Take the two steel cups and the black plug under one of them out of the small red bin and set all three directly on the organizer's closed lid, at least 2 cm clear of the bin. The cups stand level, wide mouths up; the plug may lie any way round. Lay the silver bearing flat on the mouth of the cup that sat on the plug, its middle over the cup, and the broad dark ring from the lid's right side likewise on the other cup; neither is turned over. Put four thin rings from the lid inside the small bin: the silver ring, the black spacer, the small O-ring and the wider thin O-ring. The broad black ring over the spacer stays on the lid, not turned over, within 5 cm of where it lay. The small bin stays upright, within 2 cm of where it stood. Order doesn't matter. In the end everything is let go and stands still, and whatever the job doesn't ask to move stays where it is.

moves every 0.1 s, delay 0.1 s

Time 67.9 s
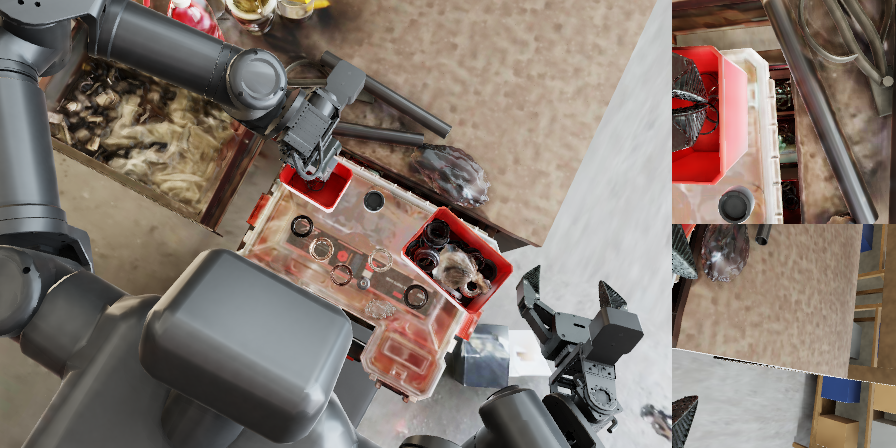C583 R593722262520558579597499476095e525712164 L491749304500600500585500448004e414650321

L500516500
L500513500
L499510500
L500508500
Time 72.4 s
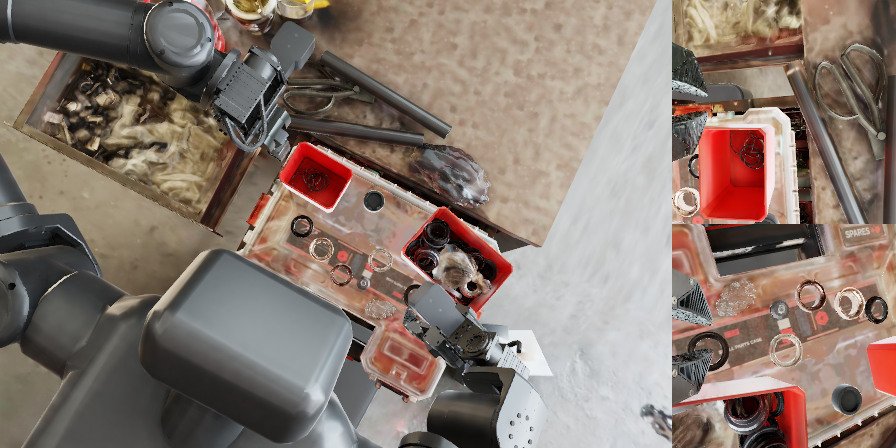C583 R536753244471591530570499571023e560687145 L472728308500600500585500448016e393638316

R499513499
R499510498
R499508499
R499507499
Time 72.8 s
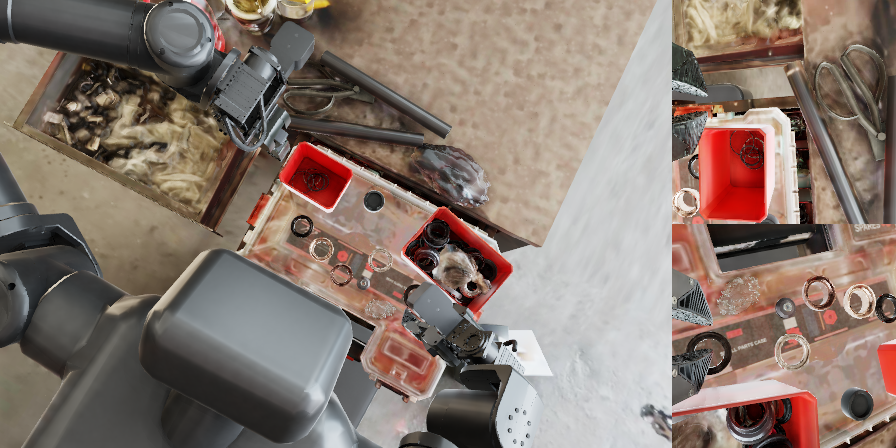C583 R536757244470591530570499571023e559688145 L472728308500600500585500448016e393638316

R499506499
R499506499
R498507499e493505499
R498506499e493505500
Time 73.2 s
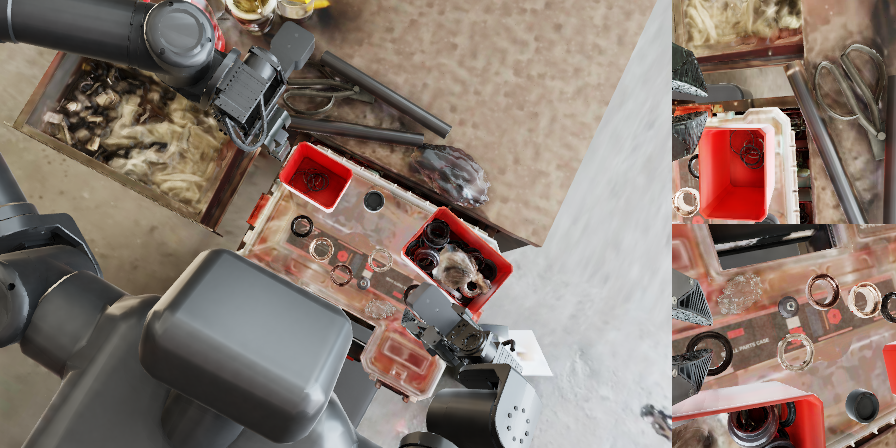C583 R536759244471591530570499571023e558688145 L472728308500600500585500448016e393637316

R498503499 Le501494500
Le501494500
hold
hold
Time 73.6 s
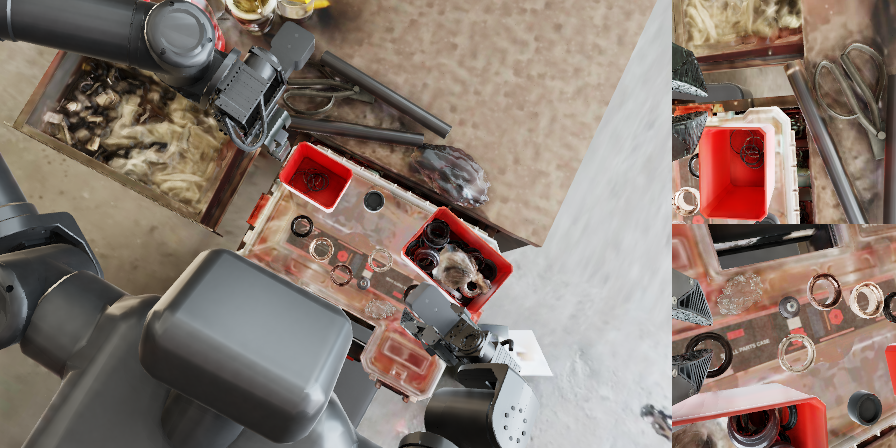C583 R536760244470591530570499571023e557689144 L473728308500600500585500448016e394636316

hold
hold
hold
hold
hold
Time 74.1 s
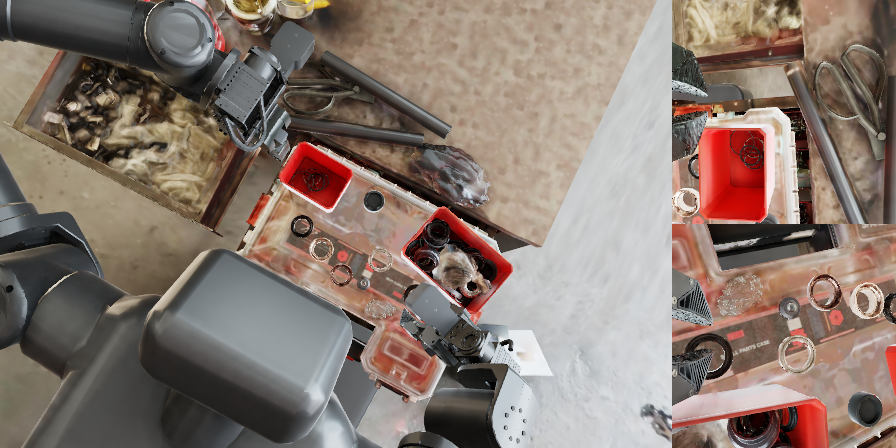C583 R536761244470591530570500571023e556689144 L472728308500600500585500448016e394636316

R500502500
R500505500
R500504500
R499504500
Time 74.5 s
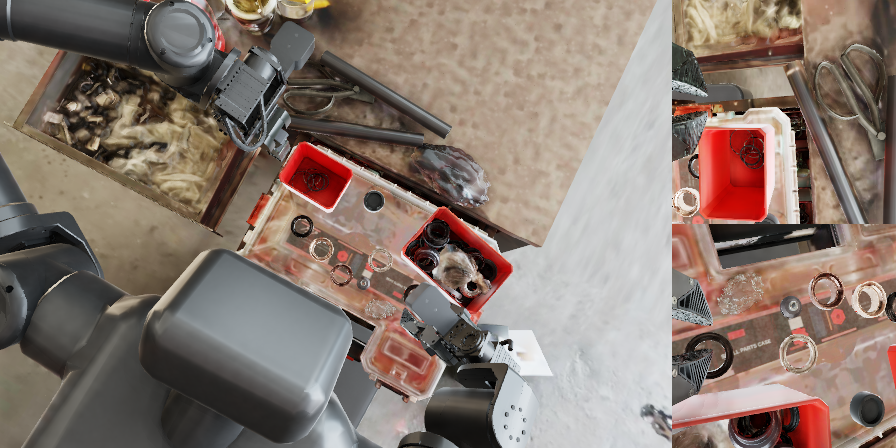C583 R536762244470591530570500571023e556689144 L472728308500600500585500448016e394636316

R499504500
R499505500
R499506500500499501500
R499504500
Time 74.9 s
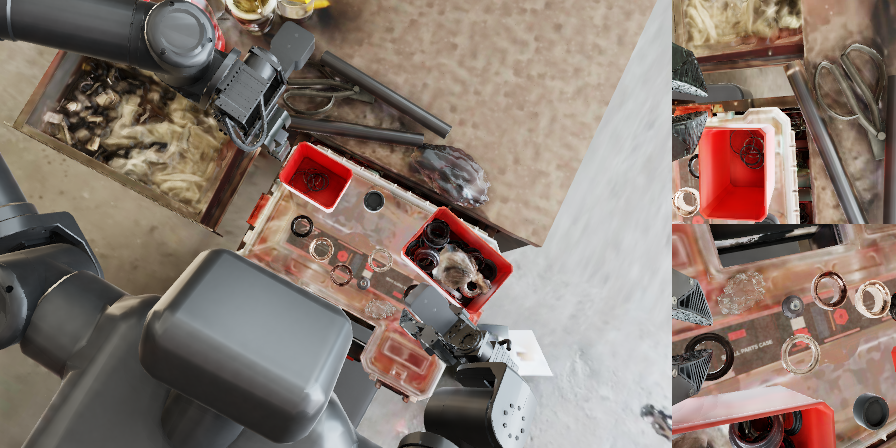C583 R535763244470591530570500572023e556689144 L472728308500600500585500448016e394636316

R501504500
R500504501
R501503501
R500500500
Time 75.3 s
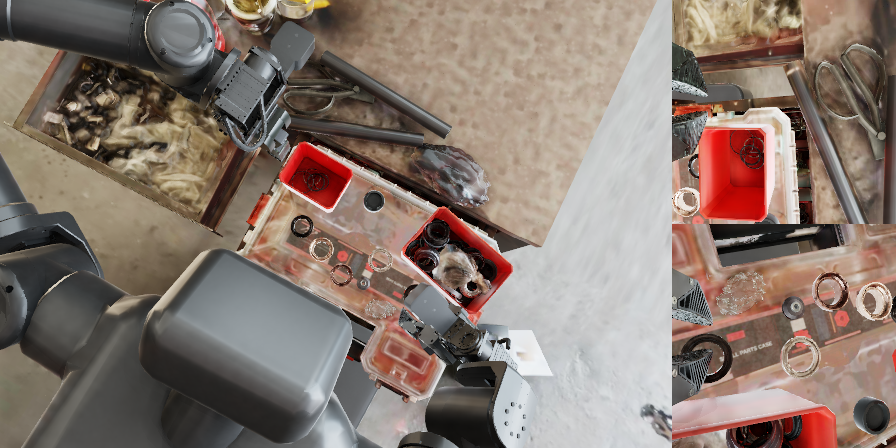C583 R535764244469590530569500572023e556689144 L472728308500600500585500448016e394636316

hold
R500499500
hold
hold
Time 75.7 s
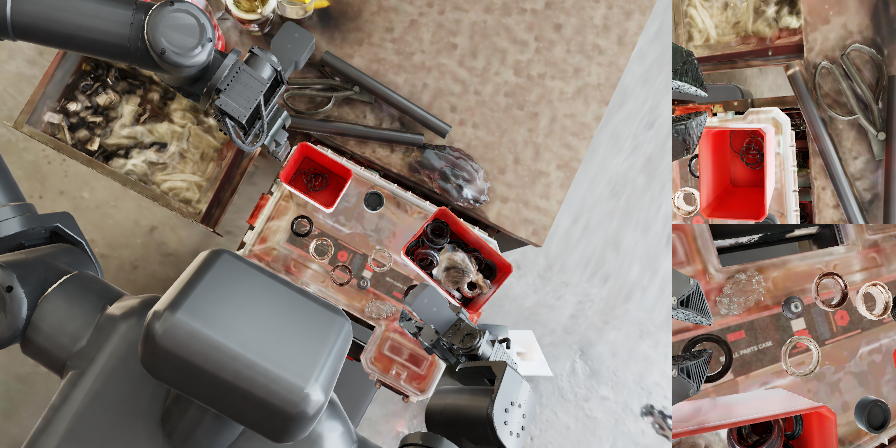C583 R535764244469590529570500572023e556690144 L472728308500600500585500448016e394636316

hold
R500500501501499500478
R500500501501499500478
R501501499500500500486
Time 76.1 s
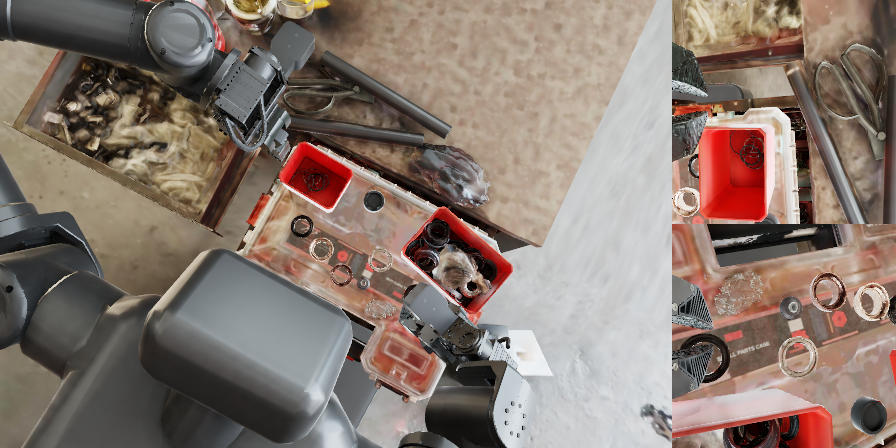C583 R535764244469590530569500572013e556690144 L472728308500600500585500448016e394636316

R501501499500500500491
R501500499500500500491
R500500499500500500491
R496490500
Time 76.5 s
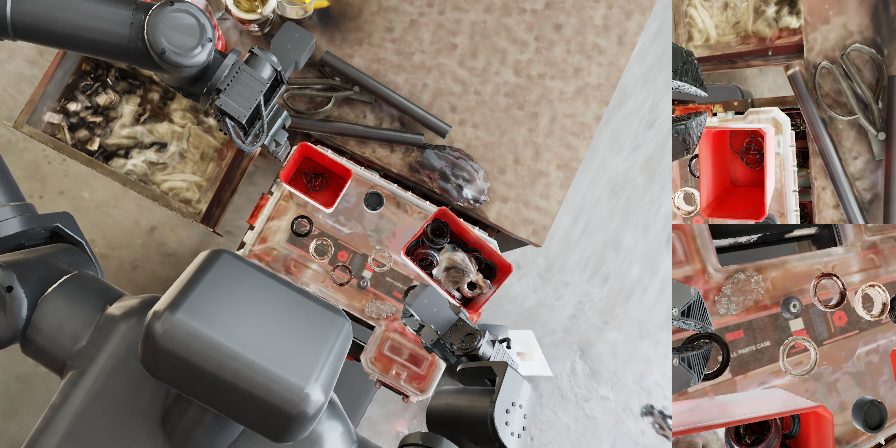C583 R535764244469590530569500572010e556689144 L472728308500600500585500448016e394636316

R492480501500498500491
R478481507501493500491
R469489511501491500491
R471493510501492500491
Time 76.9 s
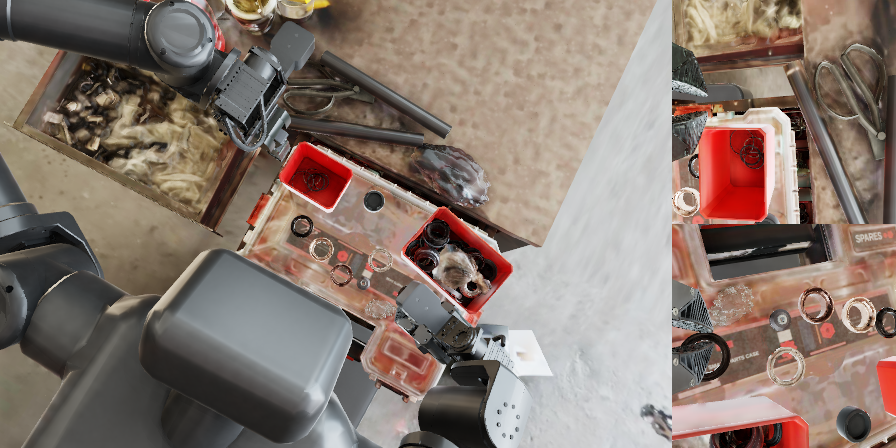C583 R530759244468591527566501575010e558690147 L472728308500600500585500448016e394636316

R471493511502492500491
R470493510501492500491
R471493509501492501491
R482493509502495501491
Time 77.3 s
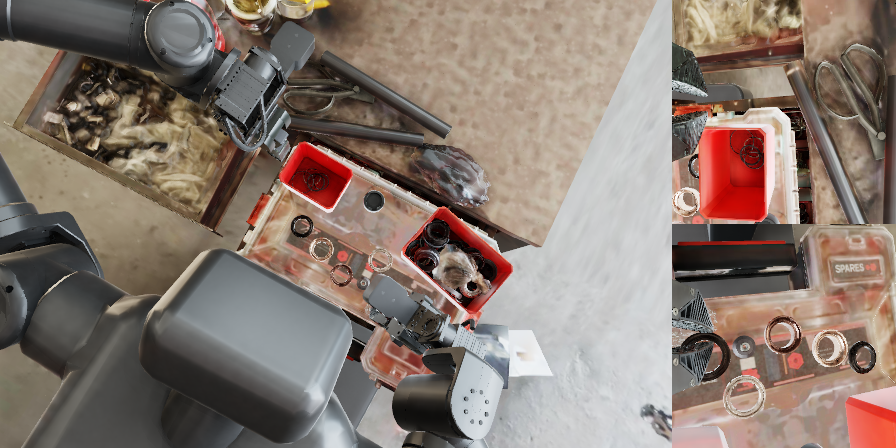C583 R519758246465591523558501582010e561694155 L472728308500600500585500448016e394636316

R486495507502496500491
R485495507501496500491e495510510
R483495506501496501491e493511510
R486496506501497501491
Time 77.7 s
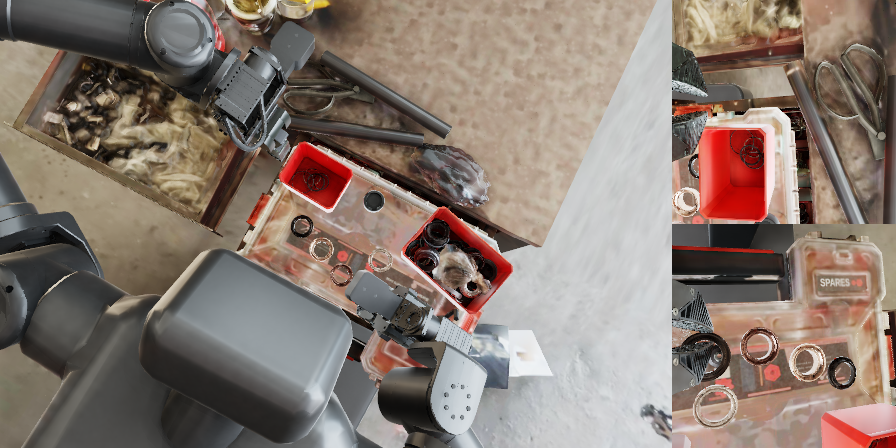C583 R514757248465591522553500585010e561697159 L472728308500600500585500448016e394636316

R489497504
R491497505501498501491
R492497504
R494498504501498500491
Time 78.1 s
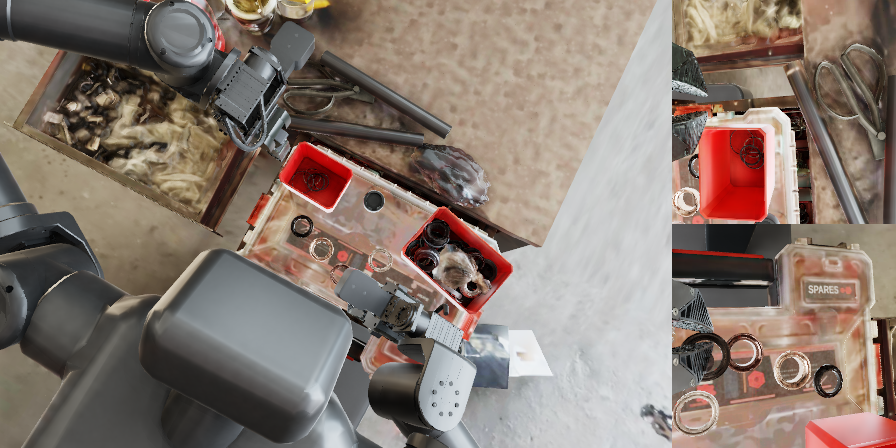C583 R509756249463591521551500586010e560699162 L472728308500600500585500448016e394636316

R493498504
R493497503501498500491
R494497503
R497498503
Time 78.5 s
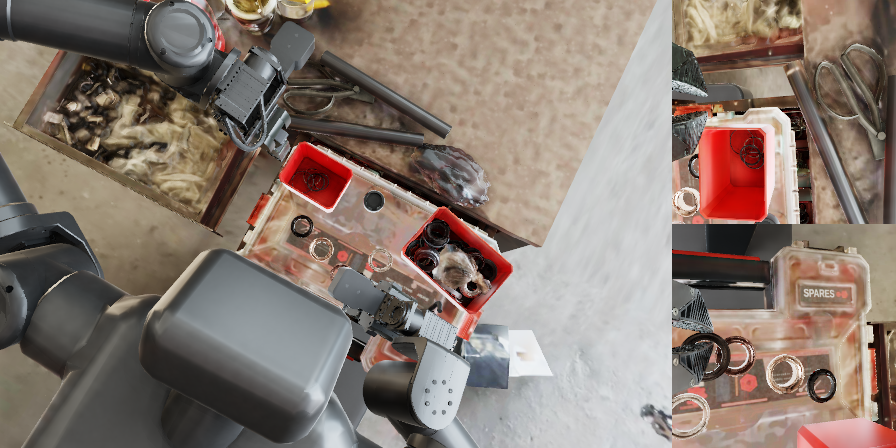C583 R507756249463591521549500587010e560701164 L472728308500600500585500448016e394636316

R498498503e495503500
R498498502e495503499
R497499501
R498499501
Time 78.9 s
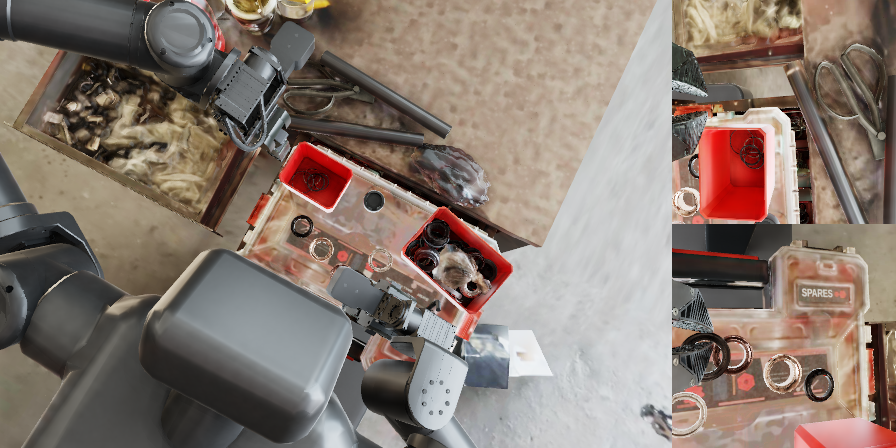C583 R507756250463591521548500587010e559701164 L472728308500600500585500448016e394636316

R499499501
hold
hold
hold
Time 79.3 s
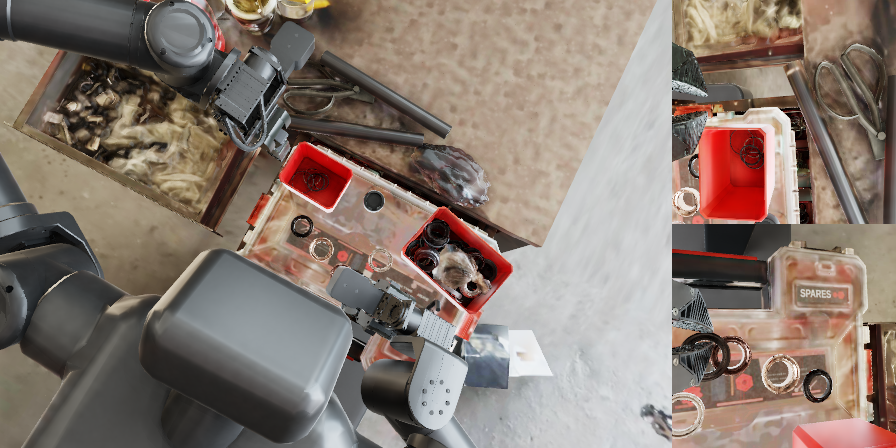C583 R507756250463590521548500588010e558702164 L472728308500600500585500448016e394636316

hold
R495501503
R490503506
R488503507
R491502506
R493502505
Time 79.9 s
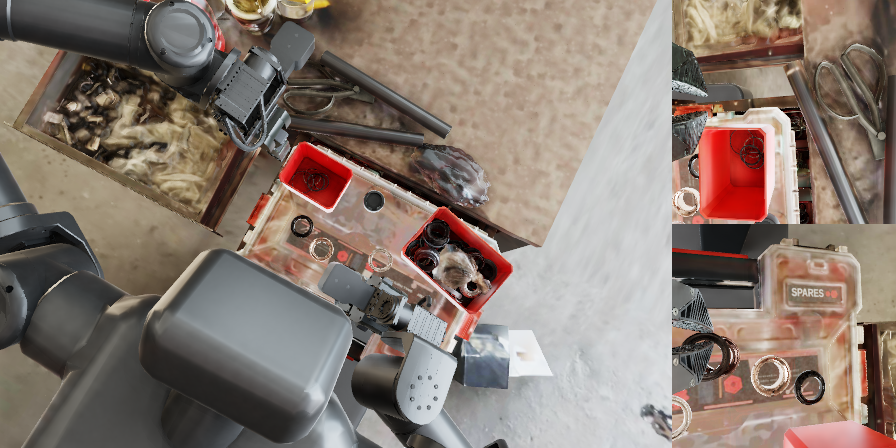C583 R503757252463590521548500588010e556704167 L472728308500600500585500448016e394636316

R495502504
R496501503
R498502502
R499504502e493503497
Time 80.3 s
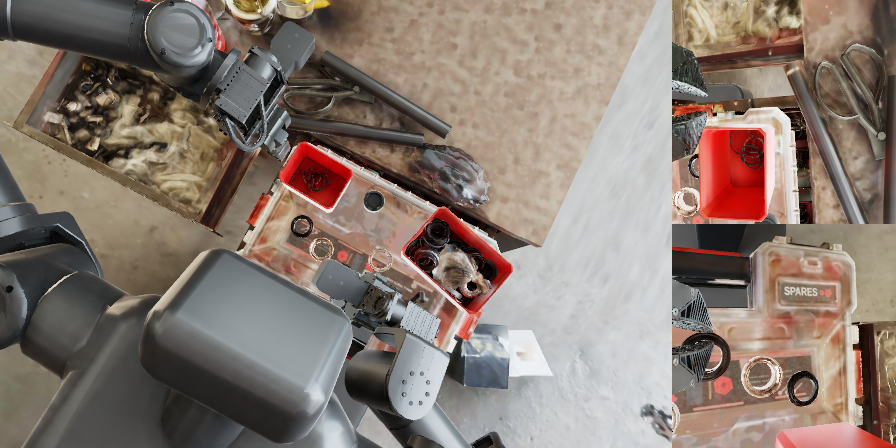C583 R501757253463590521548500588010e555705169 L472728308500600500585500448016e394636316

R500506501e492502495
R499505499
R500502499
hold
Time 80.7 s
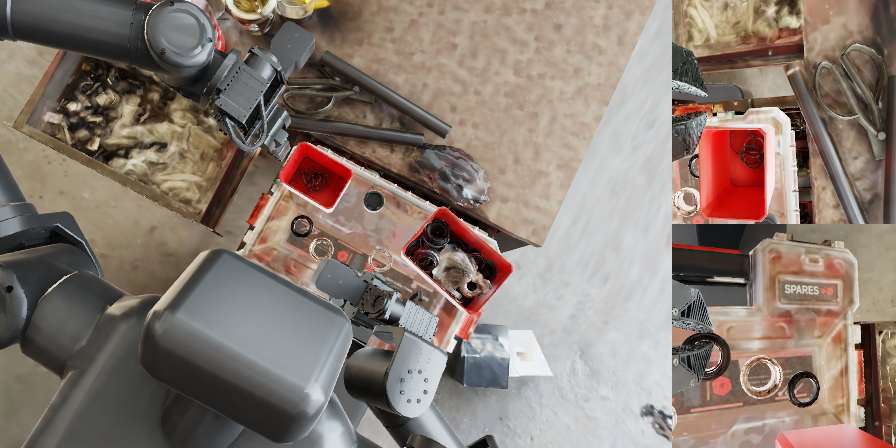C583 R501759253463590521548499588010e553706168 L472728308500600500585500448016e394636316

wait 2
R500500500500500500514
R500499500500500500513
R502488501500502501511
R504477503500504501505
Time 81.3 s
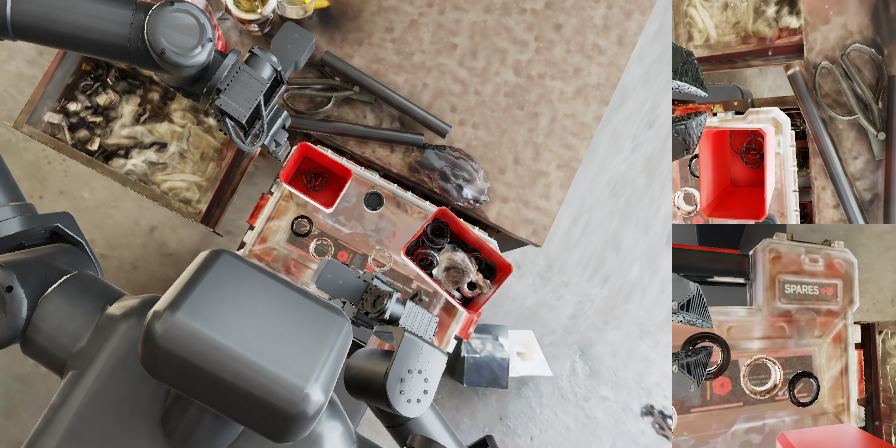C583 R501759253463590521548499588018e553706168 L472728308500600500585500448016e394636316

R508483507503510501500
R510493509504516502500e478504482
R510500504502518504500e467504475
R509502504502518504500
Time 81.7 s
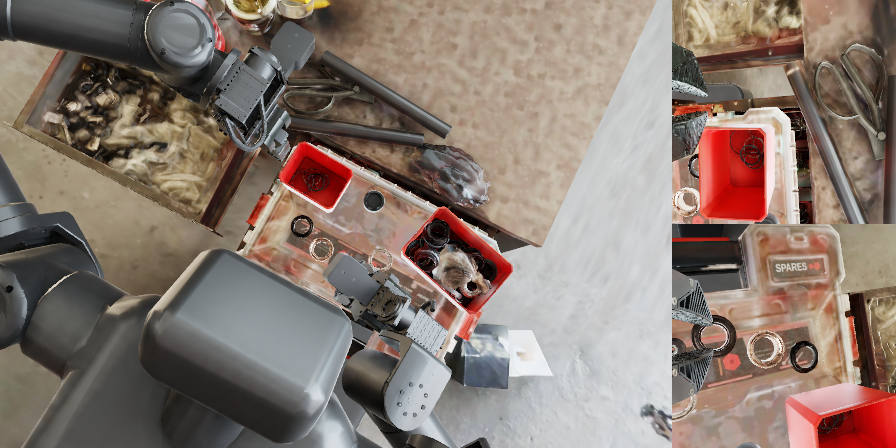C583 R505753256465589529560497580022e550707167 L472728308500600500585500448016e394636316

R511502505502519503500
R511501505503519504500
R510501505503518504500e452500480
R512502504502518504500e449500484
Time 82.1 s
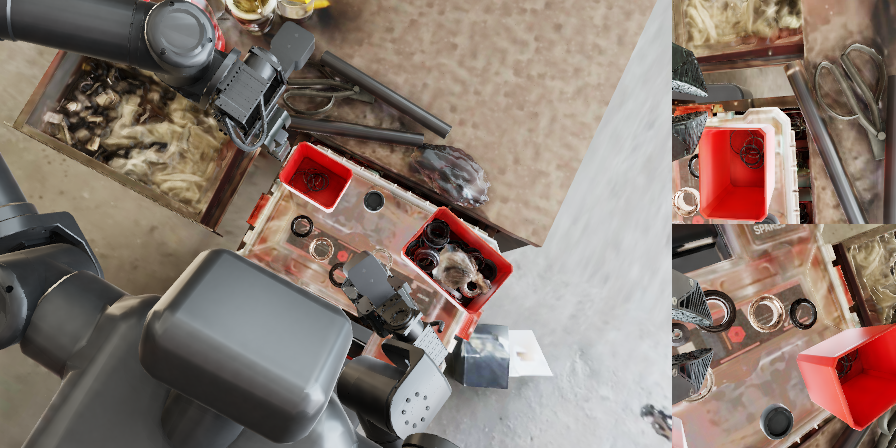C583 R511753260472586543581497558022e536708158 L472728308500600500585500448016e394636316

R510504504502519505500
R511503505502519504500
R505502502501511502500
R501504501501505501500
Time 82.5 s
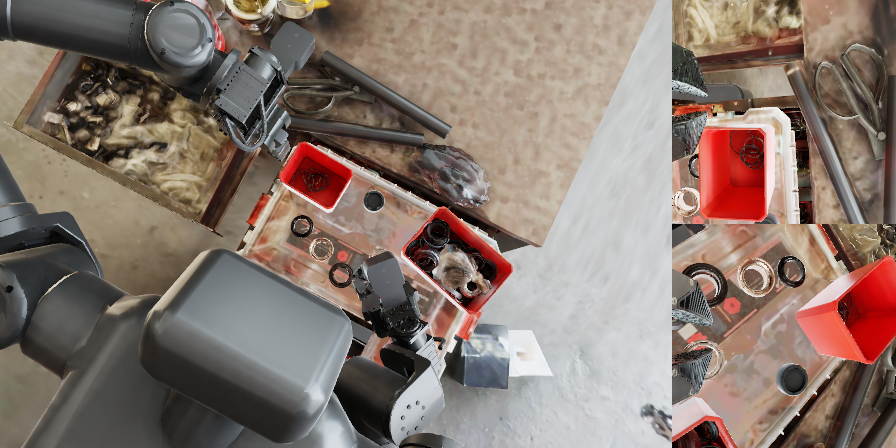C583 R516754262480583552593499536022e519707153 L472728308500600500585500448016e394636316

R502507501500504501500
R502509499499504501500
R502508500500503501500
R501507500
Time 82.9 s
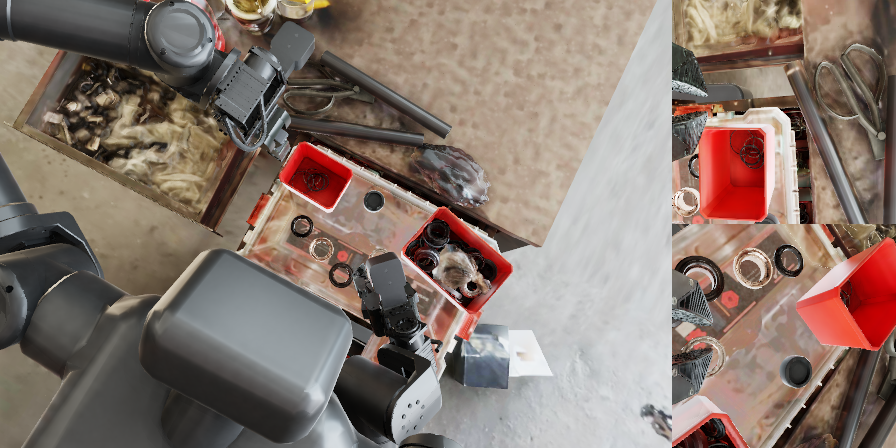C583 R517757263482582554595500531022e514706152 L472728308500600500585500448016e394636316

R502506499500502500500e503498497
R502505500501503500500e505499497
R503505500
R502504499
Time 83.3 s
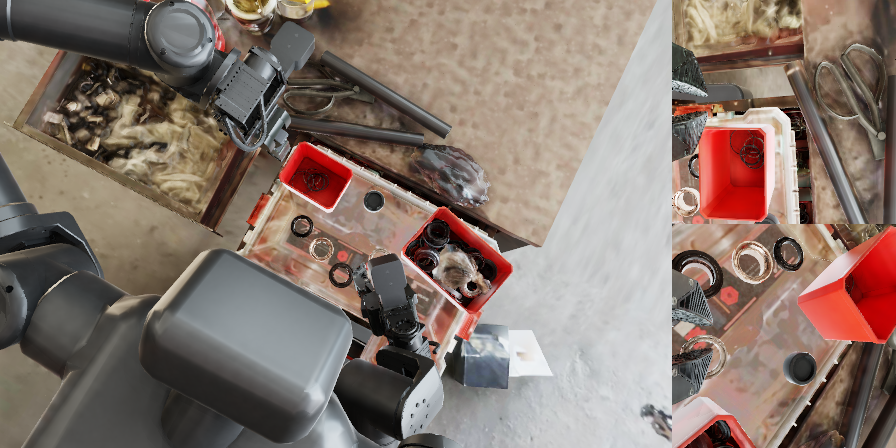C583 R517759263484582555596500528022e514706151 L472728308500600500585500448016e394636316

R501502499
hold
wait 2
R499503500
R499505500
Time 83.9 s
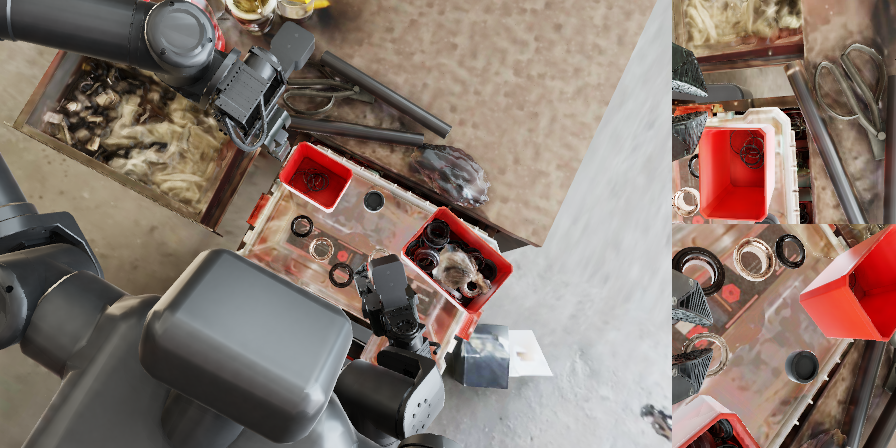C583 R518760263484582555596500528022e514705151 L472728308500600500585500448016e394636316

R499505499
R500504499
R499505500e509501500
R500506500e511501500
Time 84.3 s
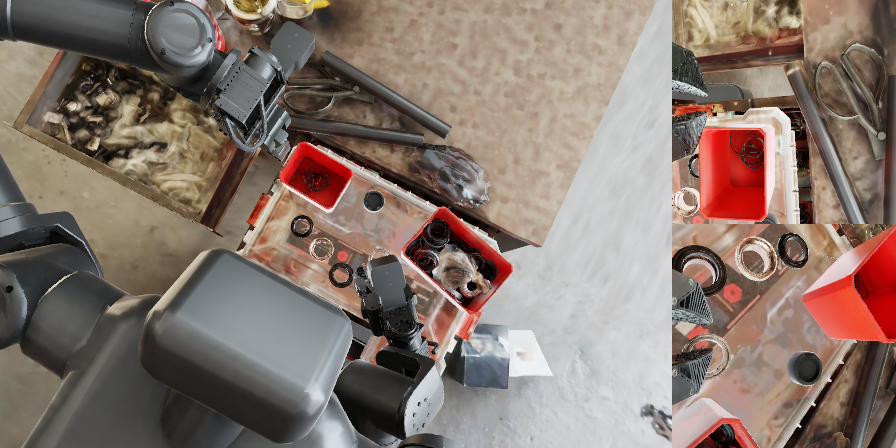C583 R517762263484582555596500528022e513705150 L472728308500600500585500448016e394636316

R502505500
R502505501
R501505500
R500503500
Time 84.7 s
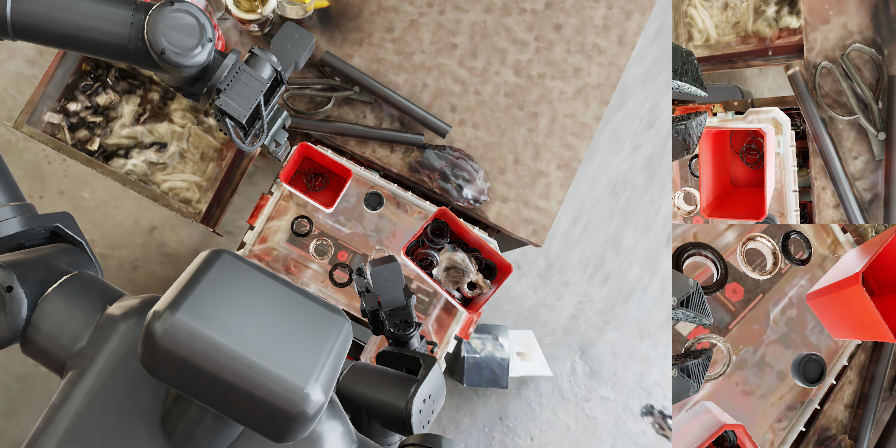C583 R517764263484582555596500528022e516705150 L472728308500600500585500448016e394636316

R500503498e505501500
R500500500
R500500500500500500500
hold
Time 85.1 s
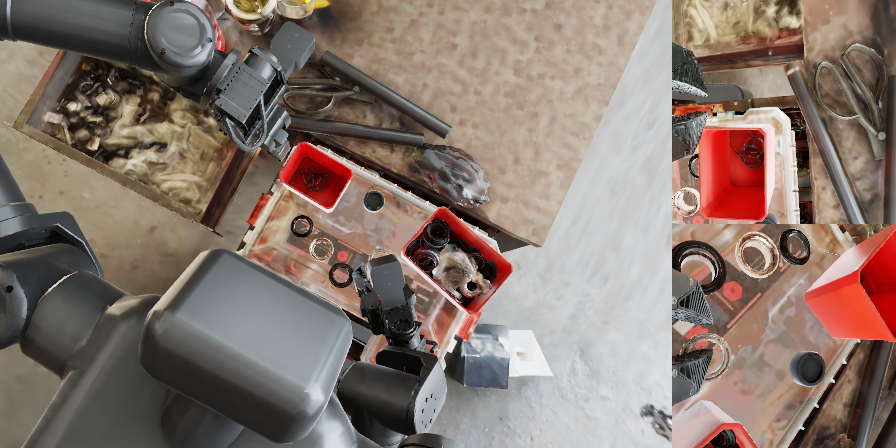C583 R517764264484581556596500528023e516705150 L472728308500600500585500448016e394636316

hold
hold
hold
R500500500500500500478
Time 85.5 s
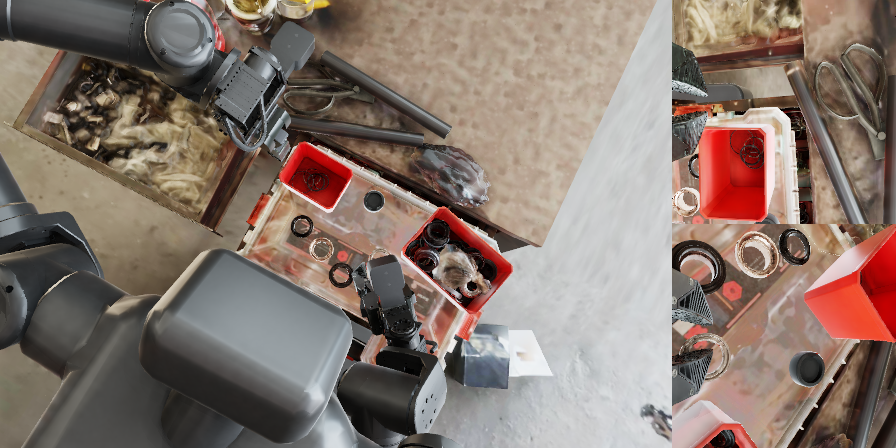C583 R517764264484581556596500528023e516705150 L472728308500600500585500448016e394636316

R500500500500500500478
R499501499500500500485
R499501499500500500493
R499501499500500501493
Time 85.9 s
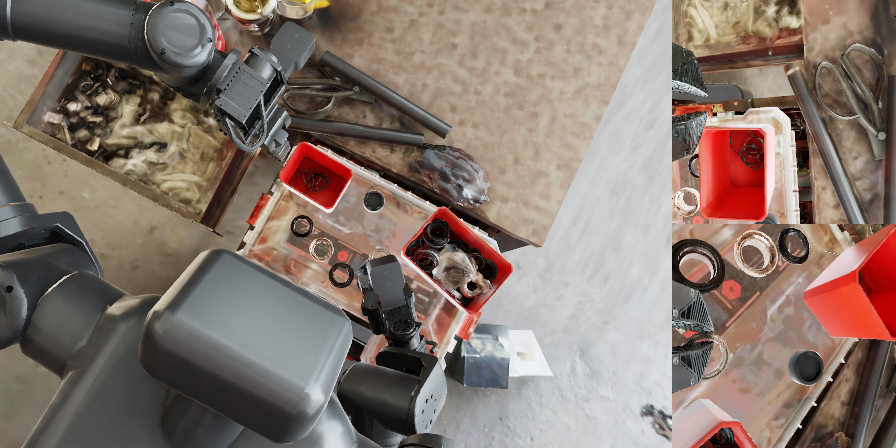C583 R517763264484581556596499528008e516705150 L472728308500600500585500448016e394636316

R499501499499500500493
R499485499
R498469500
R494468508503493500493
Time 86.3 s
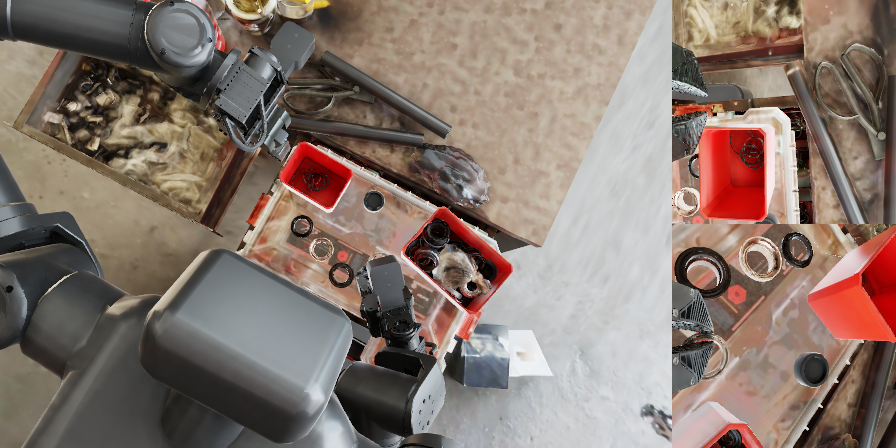C583 R517761262484583554596501527008e519706151 L472728308500600500585500448016e394636316

R489478510503486500493
R489490507502483499493
R489494509502482498493e525503511
R488499507501482498493e520503512
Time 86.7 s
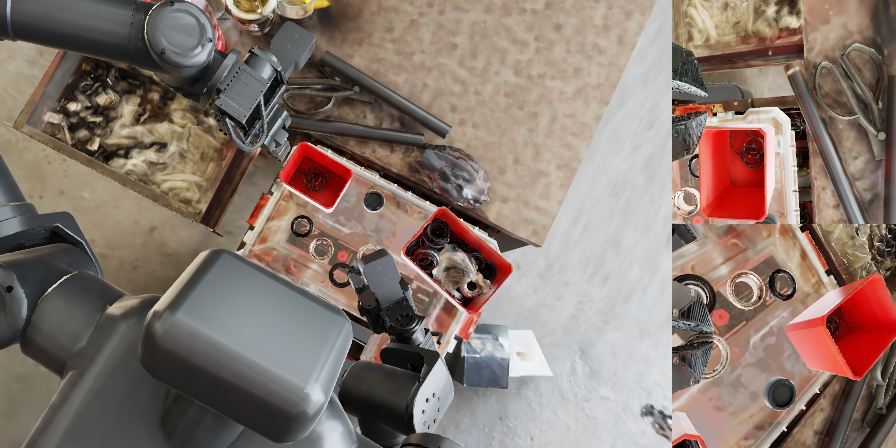C583 R511754264473581551589502545008e530708156 L472728308500600500585500448016e394636316

R486500507501482499493
R487500507501481499493
R488500507502481499493
R496499506502490498493
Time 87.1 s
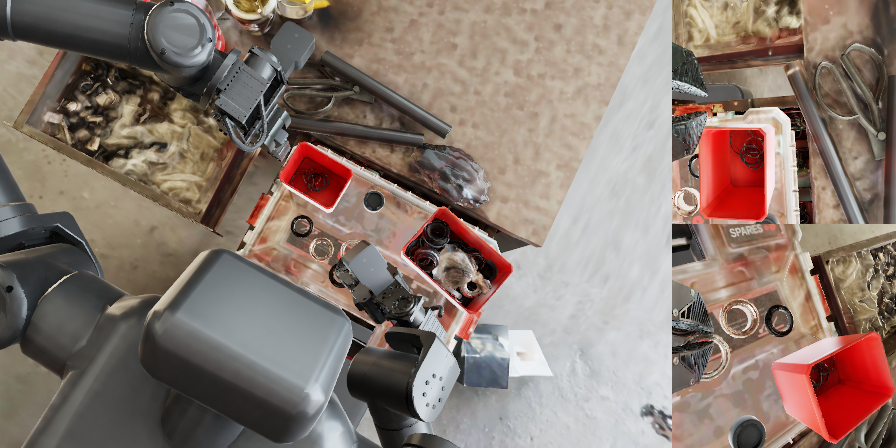C583 R504755265460581542574502567008e538709161 L472728308500600500585500448016e394636316

R497500505501492498493
R490499504501488500493
R493499505501488499493
R498499505501494499493
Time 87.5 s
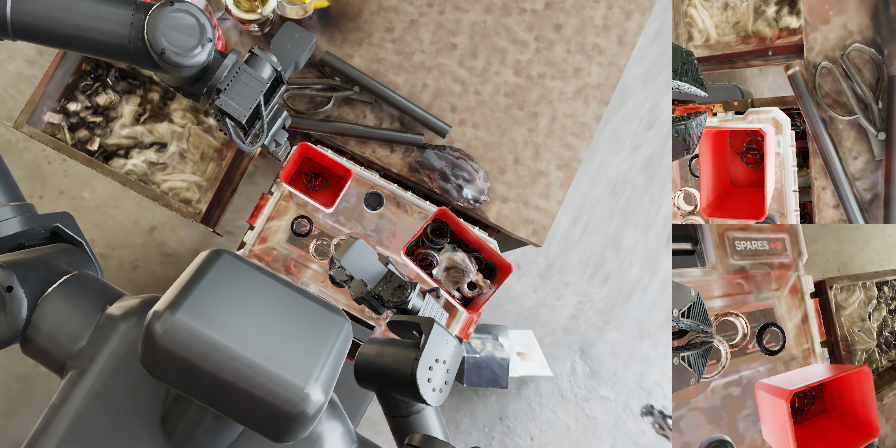C583 R500755266454581536563501578008e543709165 L472728308500600500585500448016e394636316

R498499505501495499493
R496499503501494500493
R496499503501493500493
R496499503501494499493
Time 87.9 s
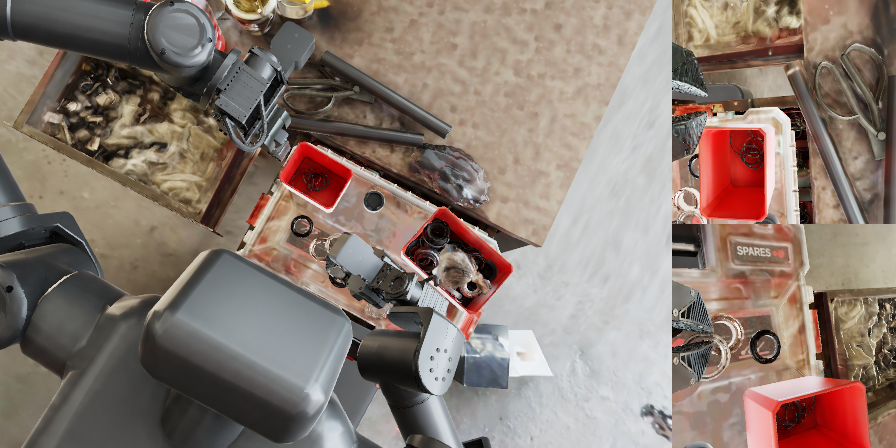C583 R498755267451581532556501583008e546709168 L472728308500600500585500448016e394636316

R496499504501494499493
R496499504501494499493
R499499503501496499493
R500498502
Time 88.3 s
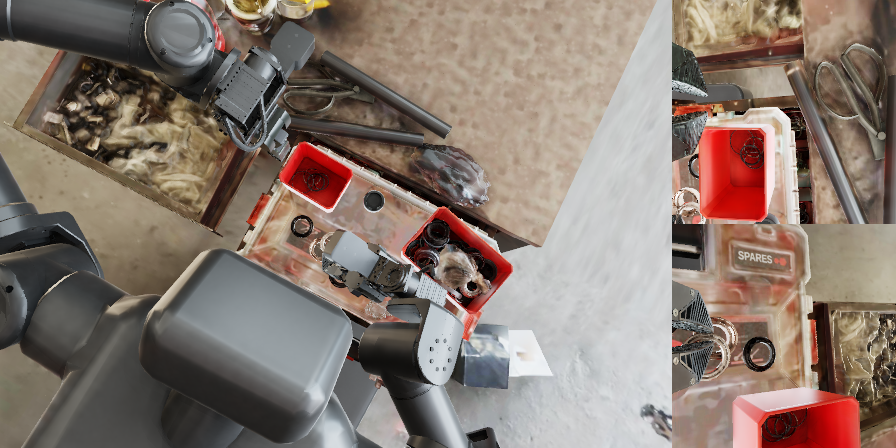C583 R497756268449582528550501587008e548709171 L472728308500600500585500448016e394636316

R501498501
R501498501
R501498502
R500498502
R500499501
hold
